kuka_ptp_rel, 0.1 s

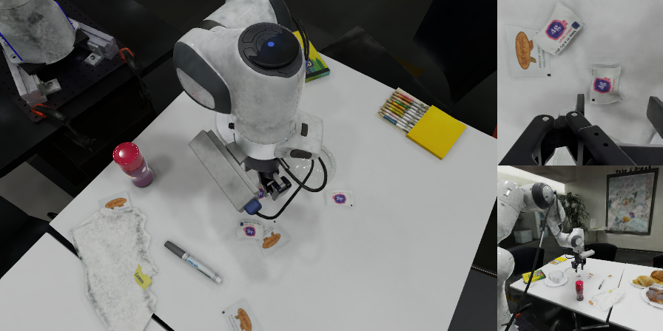R joints 13 39 -6 -104 7 143 -75, 641 78 68, -1 0 -100, -97 24 1, 64. Camera 801 -134 653, -30 34 -89, 74 67 1

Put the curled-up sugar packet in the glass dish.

PTP_REL {A1 -0.18, A2 1.05, A3 0.12, A4 0.46, A5 0.11, A6 0.60, A7 -0.15}
GRIP(63.9)
